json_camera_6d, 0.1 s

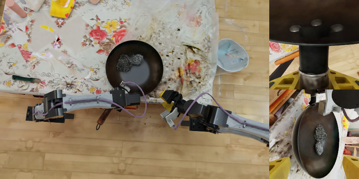R 134 49 839, -76 -28 59, -32 -62 -71, 67. L -112 62 959, -21 5 98, 81 57 14, 26. Camera 1036, 4 -17 -98
{"right": {"position": [0.134, 0.049, 0.839], "rotation": [-0.568, 0.728, -0.383, -0.318, -0.624, -0.714], "gripper": 0.067}, "left": {"position": [-0.112, 0.062, 0.959], "rotation": [0.553, -0.818, 0.160, 0.807, 0.574, 0.140], "gripper": 0.026}}

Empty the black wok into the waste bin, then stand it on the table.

{"right": {"position": [0.127, 0.058, 0.829], "rotation": [-0.512, 0.781, -0.359, -0.309, -0.557, -0.771], "gripper": 0.066}, "left": {"position": [-0.100, 0.064, 0.958], "rotation": [0.546, -0.825, 0.143, 0.822, 0.561, 0.098], "gripper": 0.000}}
